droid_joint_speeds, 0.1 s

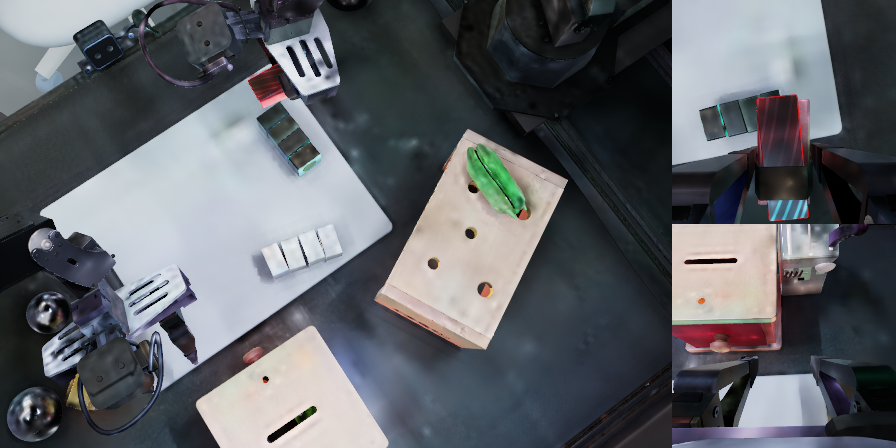R joints 8 7 27 -42 69 121, 89 -128 101, 64 -2 -77, -5 -100 -1, 47. L joints -22 -7 34 4 50 -14, -112 158 109, -3 -21 -98, -98 19 -1, 35. Camera 164 30 794, -15 11 -98, 57 82 1

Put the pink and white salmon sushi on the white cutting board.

[0.00, 0.00, 0.00, 0.00, 0.00, 0.00, 0.25, 0.31, 0.36, -0.42, -0.09, 0.05, 0.36, 0.64]
